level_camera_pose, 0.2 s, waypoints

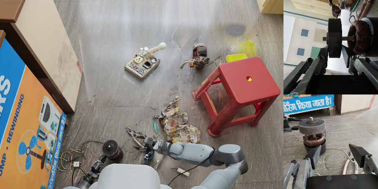R -17 1385 369, -83 47 30, 34 0 94, 66. L -211 1416 292, 51 3 86, 17 98 -13, 29. Camera 1560, 1 89 46, 100 -2 0
R496846342417547530534500594066 L447854323551503586517598487029

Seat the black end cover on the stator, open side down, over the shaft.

L448856323552503586517598486000
